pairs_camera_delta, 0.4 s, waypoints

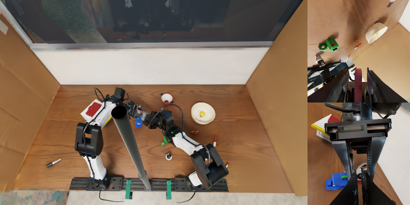R -55 75 912, -76 -32 56, 34 -94 -7, 9. L -68 67 947, 85 28 44, 35 -93 -8, 25. Camera 1017, -1 -55 -83

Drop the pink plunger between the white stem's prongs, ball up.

R: grip=-9 | L: position x=-34 y=-19 z=-15 rotation rx=+1.1 ry=-0.2 rz=-0.3 grip=+1
